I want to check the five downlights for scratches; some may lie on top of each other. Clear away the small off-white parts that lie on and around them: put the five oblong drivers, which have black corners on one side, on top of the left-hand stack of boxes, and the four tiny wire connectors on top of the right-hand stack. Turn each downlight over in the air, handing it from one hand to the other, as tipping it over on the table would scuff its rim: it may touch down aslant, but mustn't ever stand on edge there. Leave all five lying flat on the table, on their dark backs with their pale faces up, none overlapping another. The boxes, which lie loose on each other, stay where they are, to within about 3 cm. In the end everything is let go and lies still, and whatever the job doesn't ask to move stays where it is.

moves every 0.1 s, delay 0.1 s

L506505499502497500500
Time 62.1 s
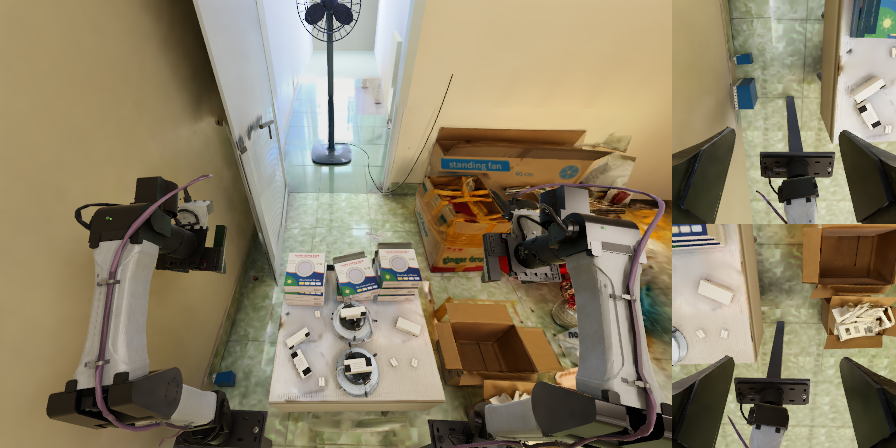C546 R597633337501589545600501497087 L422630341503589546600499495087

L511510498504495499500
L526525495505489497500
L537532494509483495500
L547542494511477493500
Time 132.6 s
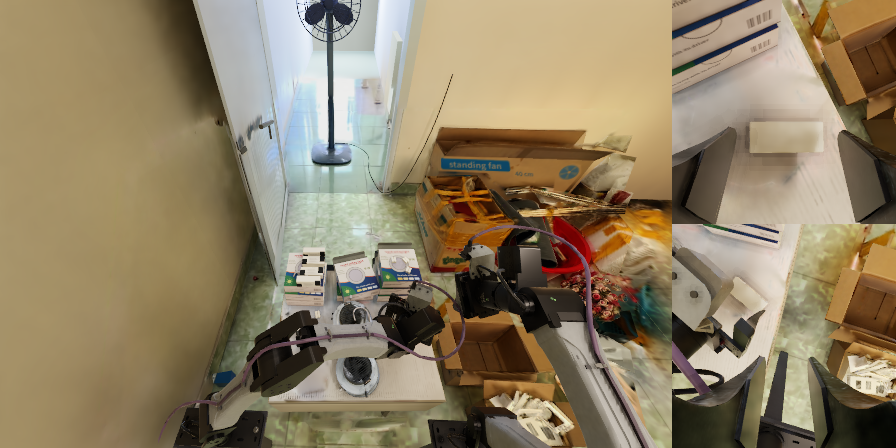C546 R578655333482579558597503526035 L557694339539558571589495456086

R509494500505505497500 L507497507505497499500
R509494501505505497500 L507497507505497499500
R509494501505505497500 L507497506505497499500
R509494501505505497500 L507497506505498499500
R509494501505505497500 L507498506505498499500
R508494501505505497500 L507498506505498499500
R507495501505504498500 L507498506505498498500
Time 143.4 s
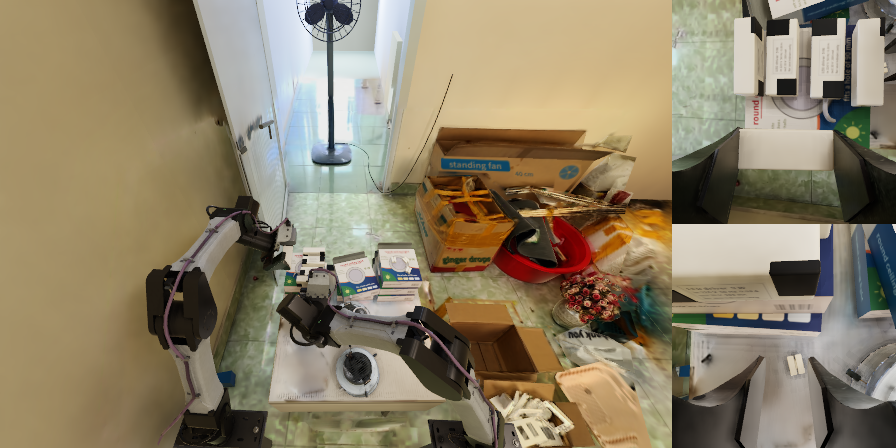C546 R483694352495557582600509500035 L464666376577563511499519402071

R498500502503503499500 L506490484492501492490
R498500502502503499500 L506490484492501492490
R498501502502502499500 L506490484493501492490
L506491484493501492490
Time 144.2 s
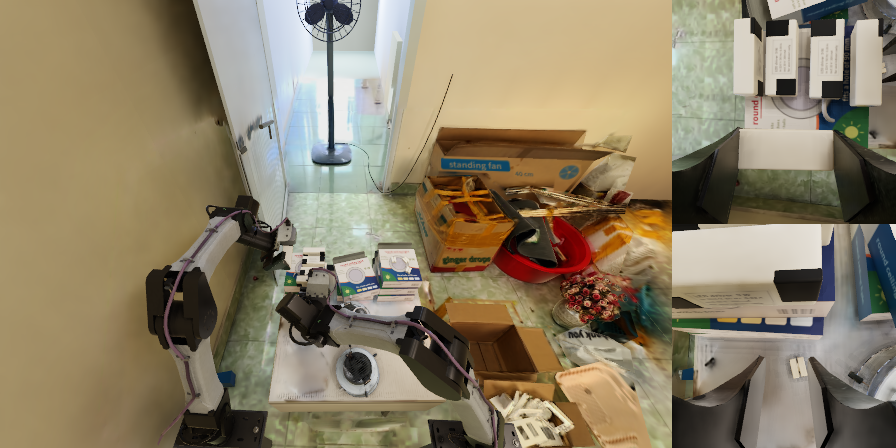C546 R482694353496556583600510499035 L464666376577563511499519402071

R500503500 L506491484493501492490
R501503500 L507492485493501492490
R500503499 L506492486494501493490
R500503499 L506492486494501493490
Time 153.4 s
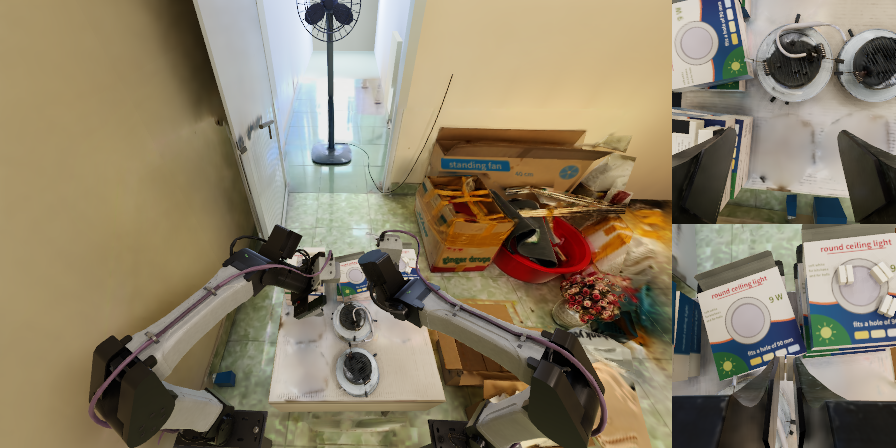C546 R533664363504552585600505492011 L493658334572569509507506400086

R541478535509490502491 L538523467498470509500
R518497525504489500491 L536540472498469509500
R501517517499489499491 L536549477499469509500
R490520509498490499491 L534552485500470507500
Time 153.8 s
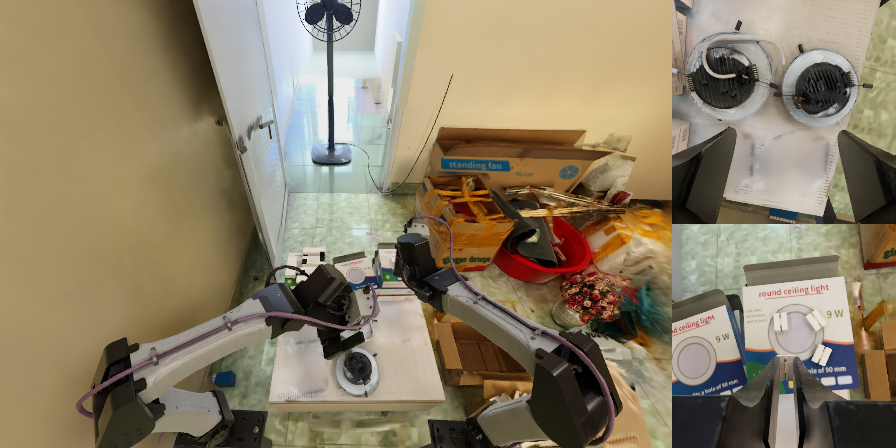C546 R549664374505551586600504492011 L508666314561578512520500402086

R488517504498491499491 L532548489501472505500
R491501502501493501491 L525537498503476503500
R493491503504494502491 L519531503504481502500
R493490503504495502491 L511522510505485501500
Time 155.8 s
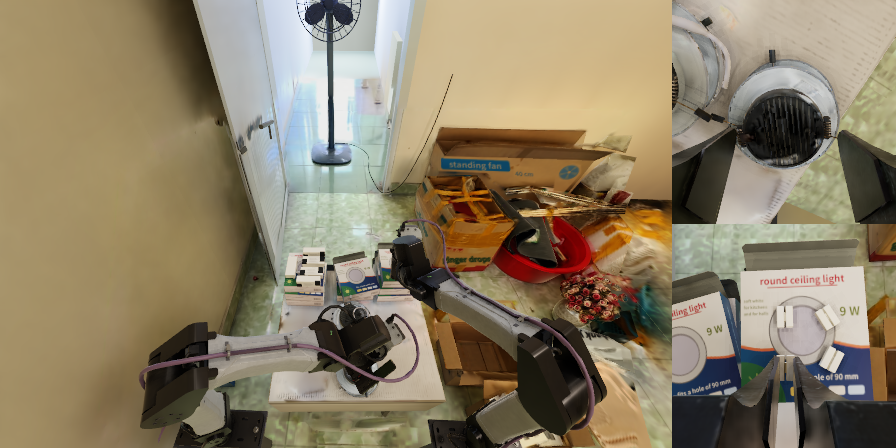C546 R548672375502556583600501497011 L518687306545586523545500411086

R494490503504496502491 L501500503
R495490503504496502491 L501499503
R495490503504496502491 L501499503
R495491503504496502491 L501498503
R495491503504496502491 L501499503
R495490503504496502491 L501499503
R494491503504496502491 L501499502
R494490503504496502491 L501499502
R495490503504496502491 L501499502
R495490503504496502491 L501499502
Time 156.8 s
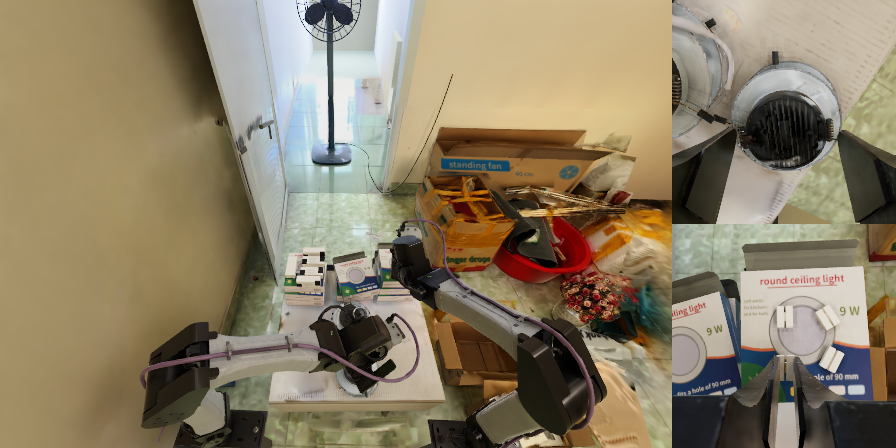C546 R548672375502556583600501497011 L518687306545586524546501411086

R495501503501496501491 L500506501500499501500
R495512504499496500491 L498513500499499504500
R495516504498496499491 L497521499498500507500
R494515504498496499491 L495526498497500509500
R494507503500496500491 L496521498498500507500
R495506503500496501491 L497514498499500505500
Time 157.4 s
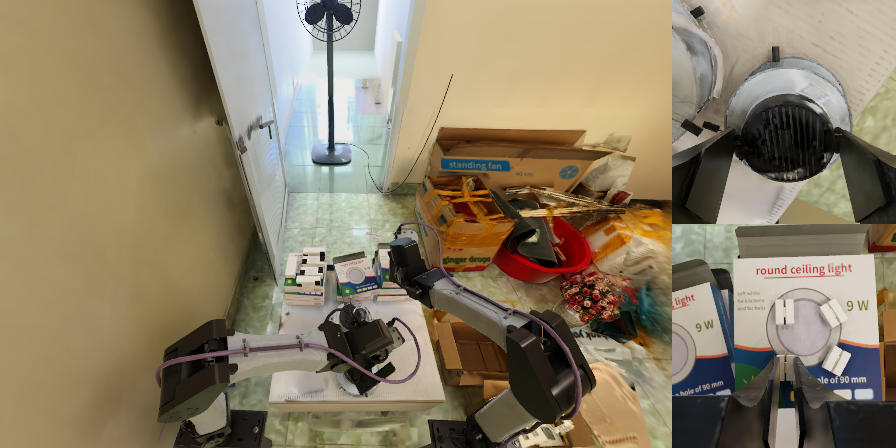C546 R547677375503560580600499497011 L517695306538590522546502411086

R496506503500496501491 L498506498
R495506502500496501491 L499504498499500502500
R494506501499496500520 L499503498
R494506501499496501520 L499503498
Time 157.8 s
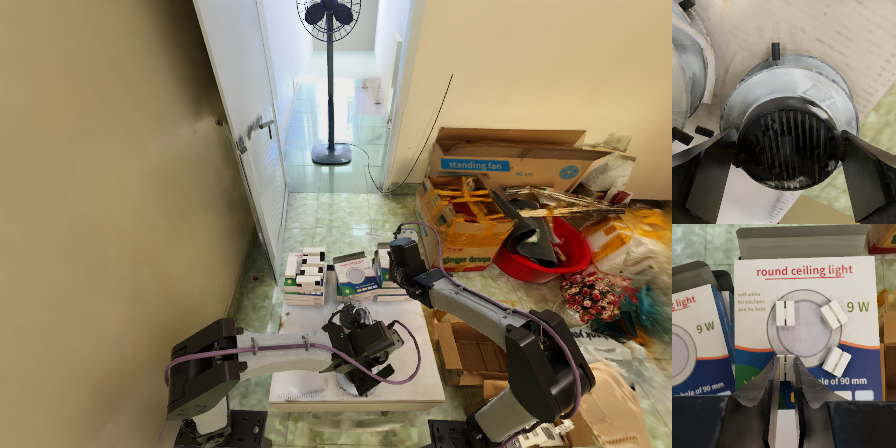C546 R547677375503559581600499497012 L517697306536591521546503411086

R496506501499496501516 L499503498
R496506499498496501500 L499503498
R495506499498496501500 L499503498
R494506499498495501500 L499503499
R494489498503495503500 L499503498500500502476
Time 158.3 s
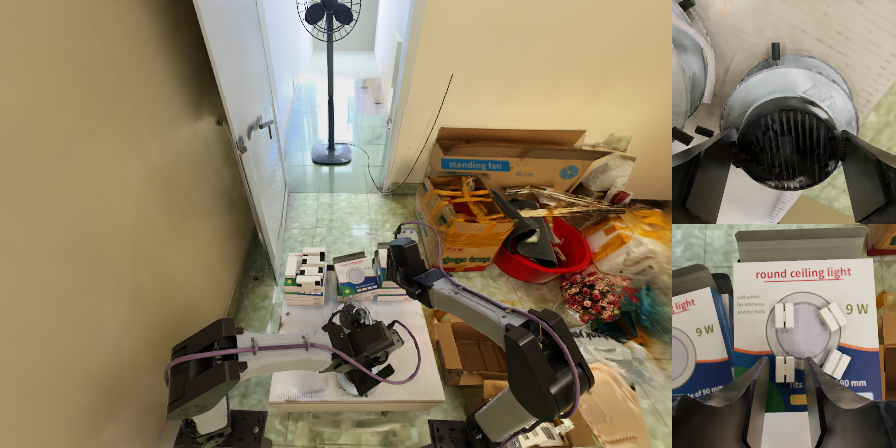C546 R547677376504558581600499496029 L517697306536591521546503411086

R494472498507495505500 L499503498500500502476
R495455495511495506500 L501486501502500497484
R496438493515494508500 L503470502503500492486
R488425476510483508500 L505450503506500486486
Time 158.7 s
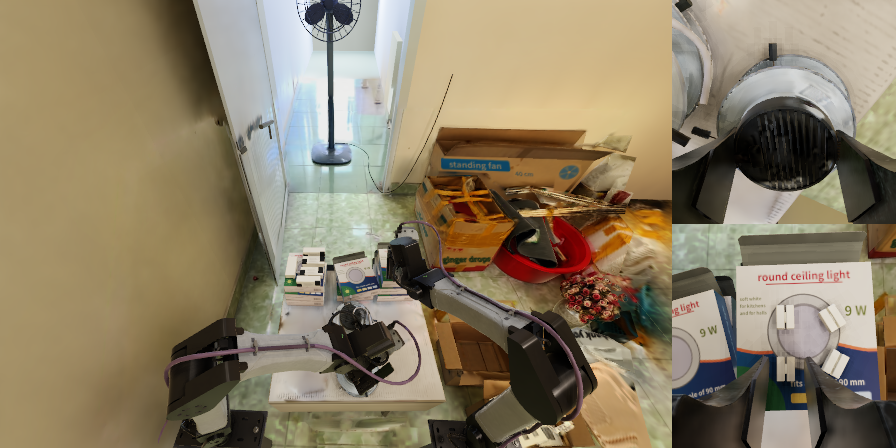C546 R547673376502556583600501497029 L517697306536591521546502411077

R480423460503473507500 L507431504508500480486
R473432443494462504505 L502423511516495473490
R469438433489456502505 L496427516522490469490
R466452424484452500505 L491437523527486467490
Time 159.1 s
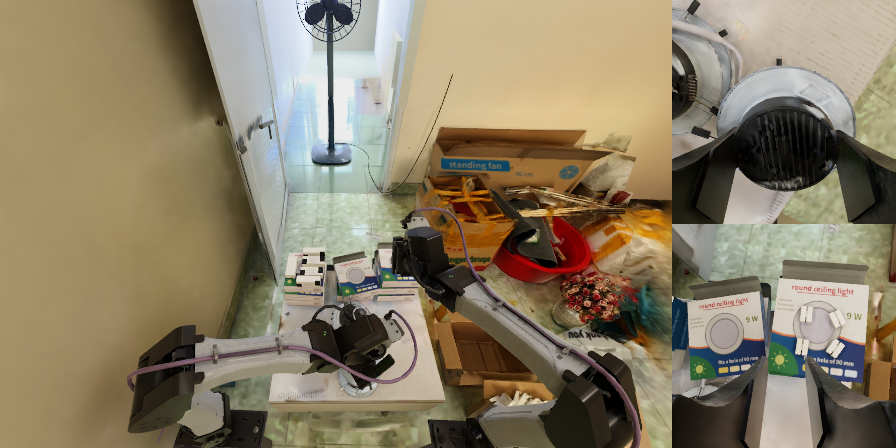C546 R543652367482553583598507517032 L518681307551580531548503412077

R463463417481450499500 L493438528530483464490
R458474415478449498500 L495436536533481461490
R452480414476448499500 L496431540535481459490
R452484419477451499500 L494432544534481460490
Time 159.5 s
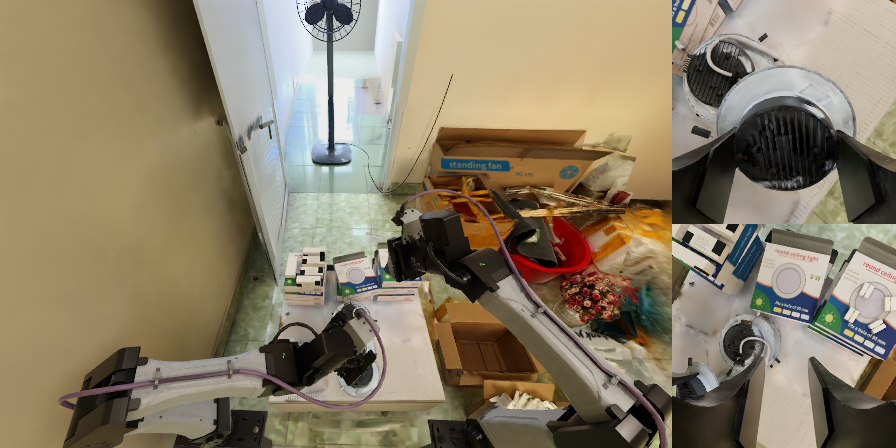C546 R532638349453565560584512554035 L511672313562554557561511422077

R458488423478455499500 L492433546533481461490
R471496439480466499500 L494440540529484465490
R481502454483475499500 L496445533525486468490
R491506470487484500500 L498449523520490473490
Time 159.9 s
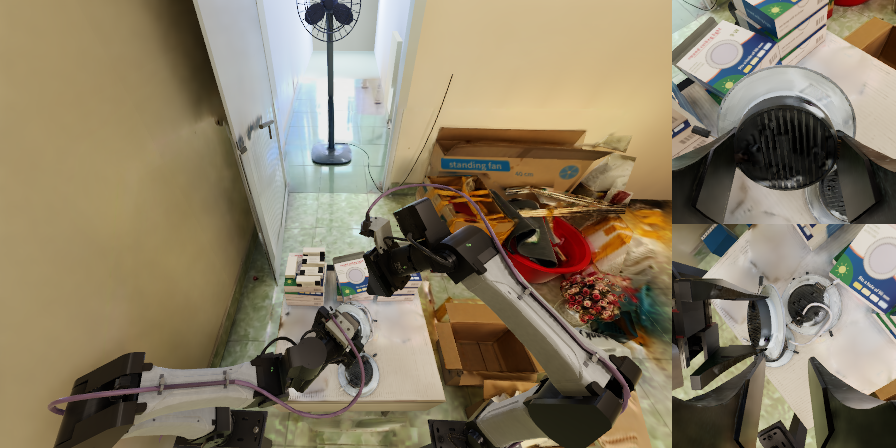C546 R519636332439575525560522577035 L509666323562520576575514435077

R495504478491489501500 L497451515516493476490
R497496483495492503500 L496454510512495480490
R497490485498493504500 L496461507509497485490
R497489486498493505500 L496472505506498490490
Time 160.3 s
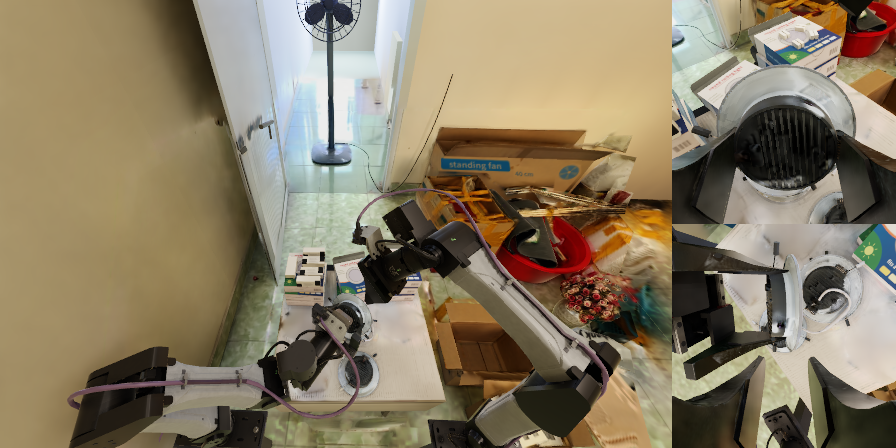C546 R518640329441580515556527578035 L510659327559501581580509441077

R496489487499493505500 L496479504505498493490
R496490488499494505500 L496482504504498494490
R496490488499494505500 L496483504504499494490
R496490488499494505500 L496484503504499495490
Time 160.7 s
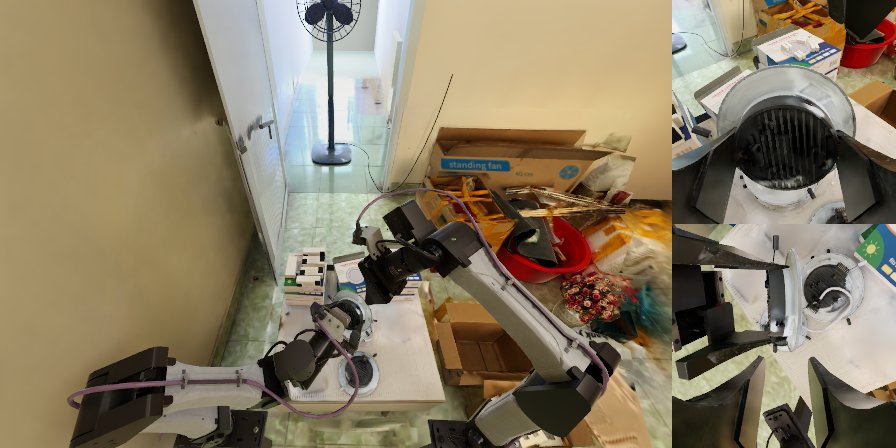C546 R518640329441580514556527578035 L509657327559498581581508442077

R496490488499494505500 L496484503504499495490
R496490489499494505500 L497485502503499495490
R496490488499494505500 L497485502503499495490
R496491490499495504500 L497485502503499495490
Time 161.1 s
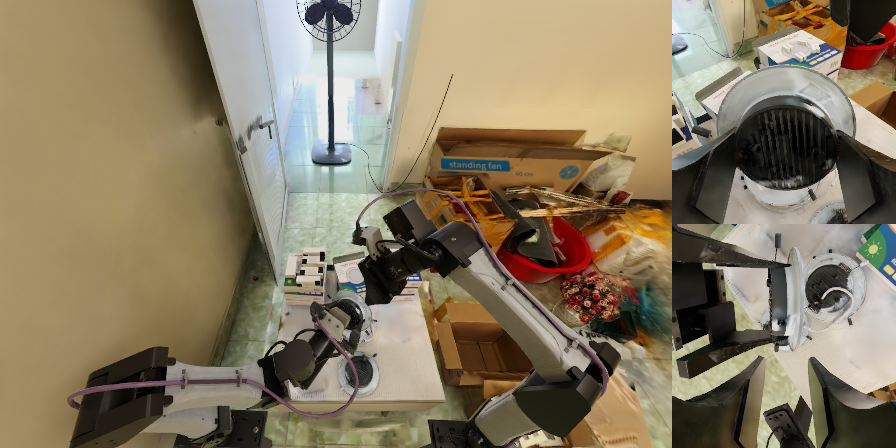C546 R518640328441579513555528579035 L509657328558498581581508442077

R497491491500495504500 L497485502503499495490
R497491491500496504500 L497485502503500495490
R497492491500496504500 L497485502503500495490
R497492491500496504500 L497485502503500495490
R497492491500496504500 L497485502503500495490
R497492491500496504500 L497485502503500495490
R497492491500496504500 L498485501503500495490
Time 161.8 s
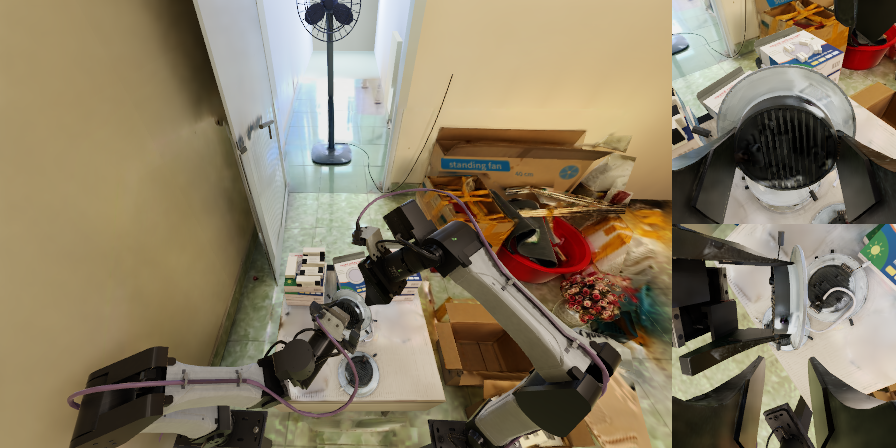C546 R518640328440579513554528579035 L509657328558498582582508443077

R498492492500496503500 L499487500503500496490
R499493494500497503500 L499489499502500497490
R500494495 L499491499502500498490
R501494497 L499492499
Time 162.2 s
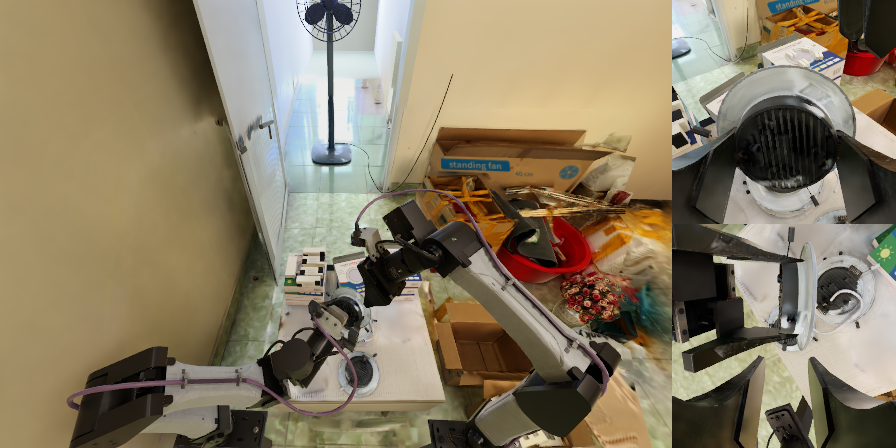C546 R517639326438578510551530581035 L509655329557495582582507443077

R502494497 L499492499
R502494498 L499492499
R502494498 L499492499
R501501500499500499500 L499492499
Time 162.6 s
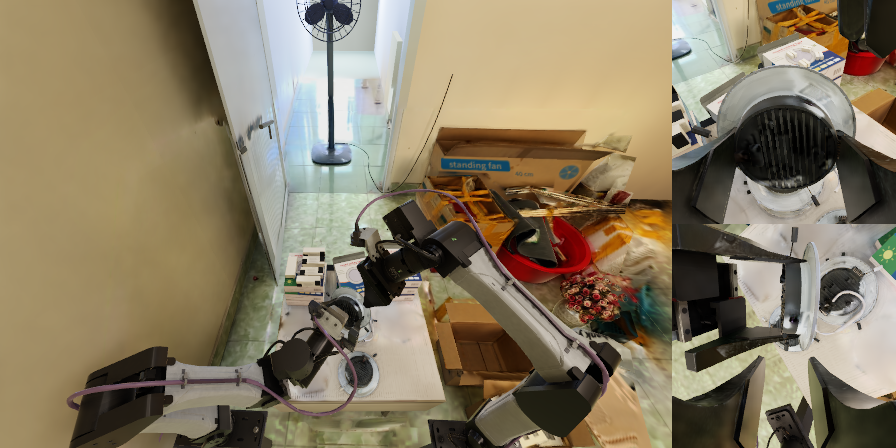C546 R517639326438578509550531581035 L509655329557495582582508443077

R499508503497500498500 L500494499
R497517505495500496500 L500497499
R495526509492500495500
R494531510491500494500
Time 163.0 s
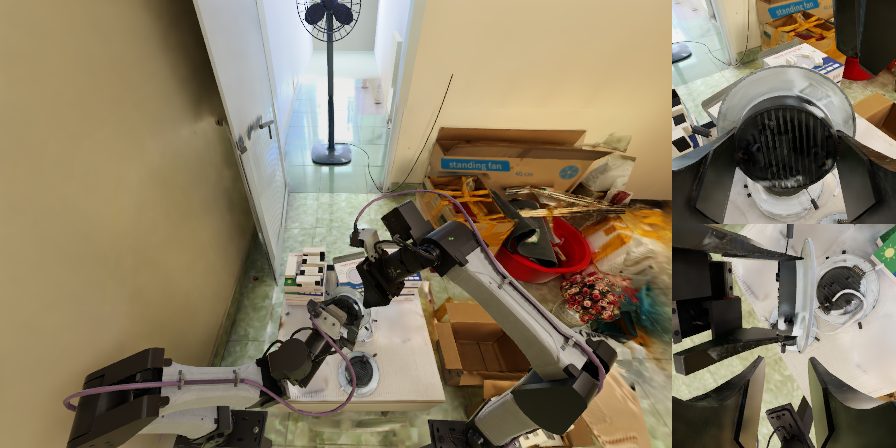C546 R516642327440579507551532580035 L508654329557493582582507443077

R494532510491500493500
R496525508492501495500
R497520506494501496500
R498512503496500497500
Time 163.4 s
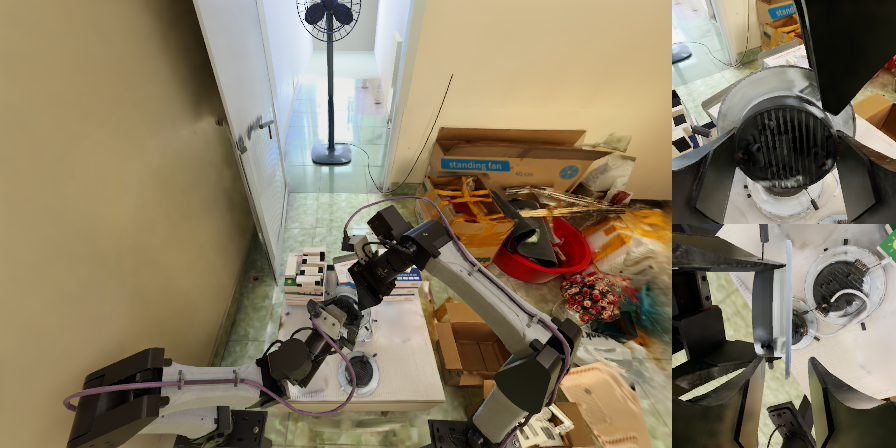C546 R515650329444583501553535577035 L508653329557493582582507443077

R499507502
R500505502498501499465
R500503501499501499465
R500503501499501499483
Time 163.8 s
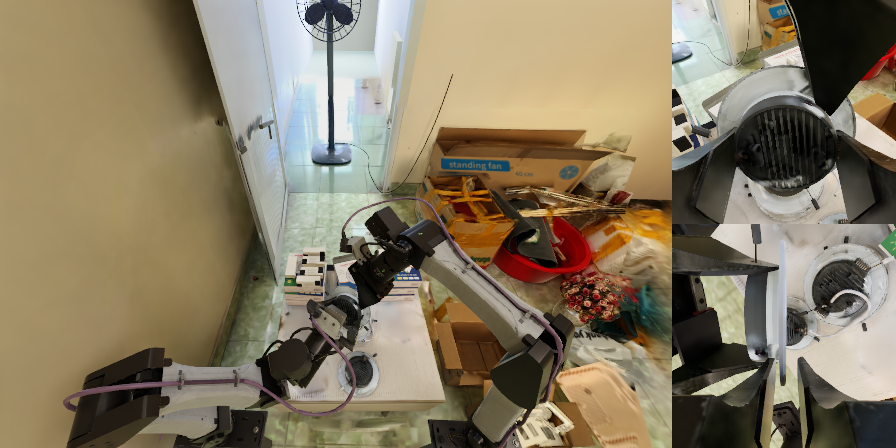C546 R514652329445583499553536577010 L508654329557493582582507444077

R501503502
R501503502
R501503502
R501503502 L501499500500500499514
R501503502 L501499500500500499512
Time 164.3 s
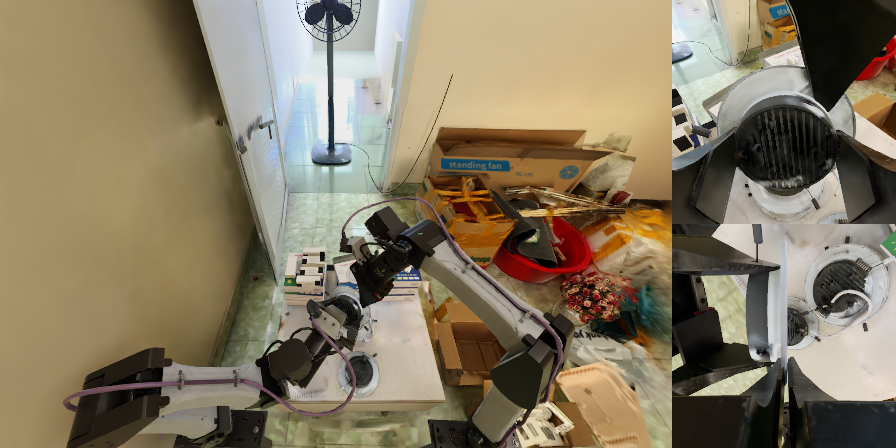C546 R514651329445583499553536577003 L508654329557493582582507444077

R501503502 L501499500500500499510
R501503502 L500502500
R501503501 L500504500
R501501501 L500505500
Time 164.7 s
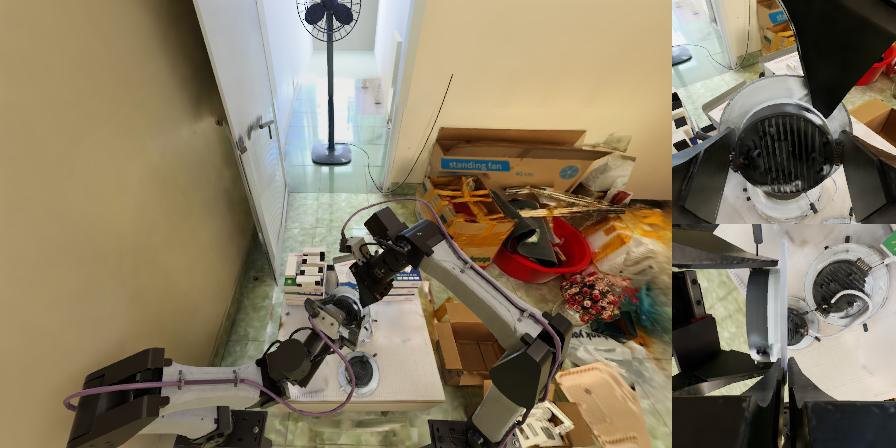C546 R514652329445583499553536577003 L508652329557491582583505444086

L496501493499501502500
L492497485499502503500
R509505504501502499499 L484494476498501503500
R517509508501503498499 L478497471497500505500
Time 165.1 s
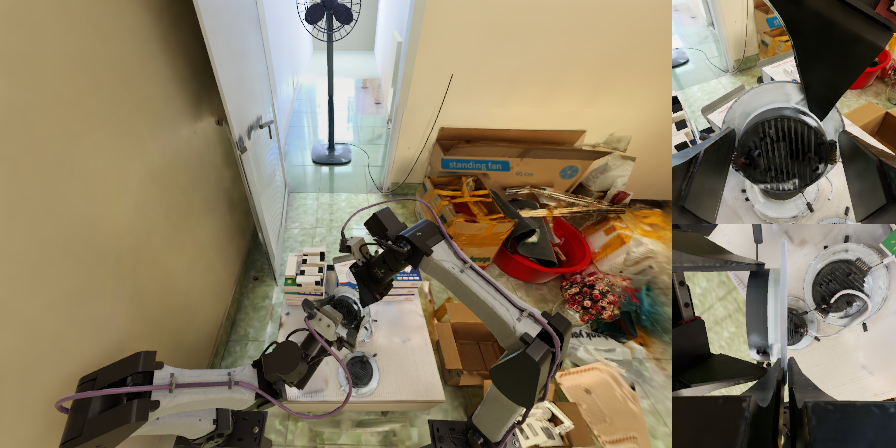C546 R514652330445584499553536577003 L507648326558488581582503442086

R526505492513507494499 L470501485492497508500
R533497478525511491499 L464504501487494510500
R539490461536513488499 L460513510482493514500
R537481458544515489499 L459518513479494516500
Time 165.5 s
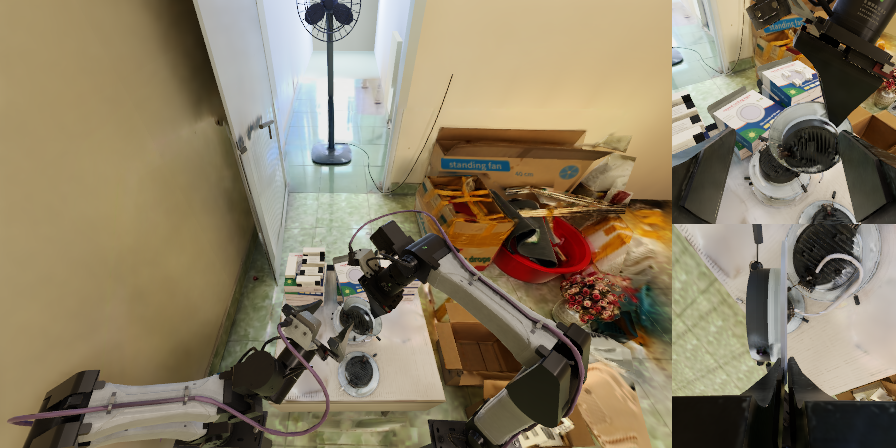C546 R523658323455589507560524576003 L498641320557489581582498442086

R536496467544519489499 L454526512475495519500
R536513478541523488499 L450533510472496521500
R537530487539525486499 L441535508468496523500
R539536491540526485499 L435536506465497524500
